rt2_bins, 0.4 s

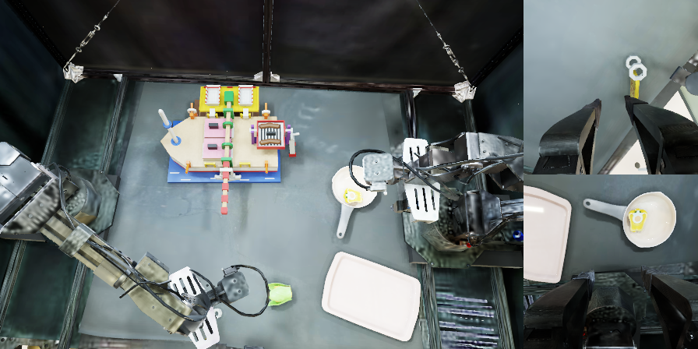R 13 -276 233, 1 16 -99, 100 0 1, 47. L -217 114 91, 6 -2 -100, -86 -50 -4, 24. Camera -208 -18 899, 35 2 -94, 6 -100 0

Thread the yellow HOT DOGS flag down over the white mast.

0 128 128 128 128 128 128 63 114 130 125 132 133 121 156
